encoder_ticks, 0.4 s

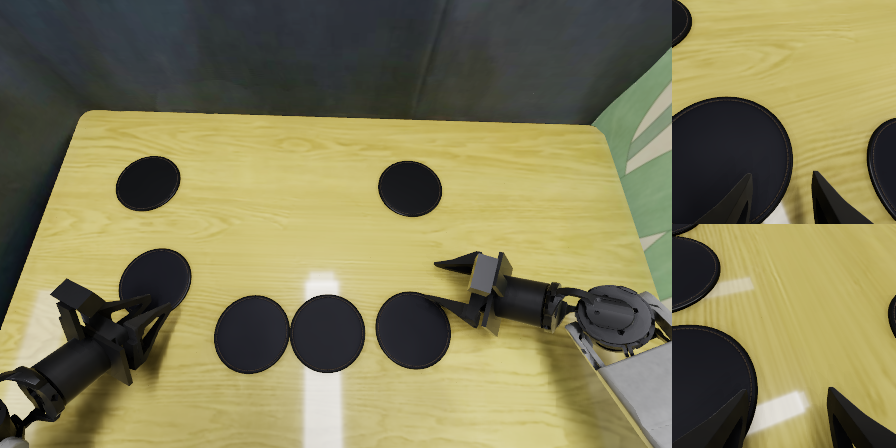R joints 21 -47 8 102 -10 2 48, 402 -260 28, 34 76 -55, 93 -34 11, 49. L joints -37 19 -6 -122 12 29 11, 361 159 42, 72 -40 -57, -40 -91 13, 37. Camera 274 -106 547, 40 0 -92, 0 -100 0
2289,1519,2134,3210,1937,2067,2597,49,1632,2264,1984,664,2188,2375,2173,37

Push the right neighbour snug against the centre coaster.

2419,1565,2043,3279,1917,1999,2458,50,1641,2269,2032,671,2179,2382,2143,38
